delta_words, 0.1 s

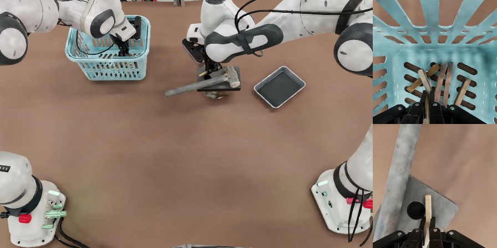R 84 966 727, 0 100 0, -52 0 85, 8. L -268 1026 849, 6 100 1, 2 1 -100, 8. Camera 1071, -1 89 45, 100 1 0

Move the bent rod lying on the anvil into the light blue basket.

R right 1 up 2 near 2 tipaway 0 close 8 L left 1 up 1 near 2 tipaway 0 close 8
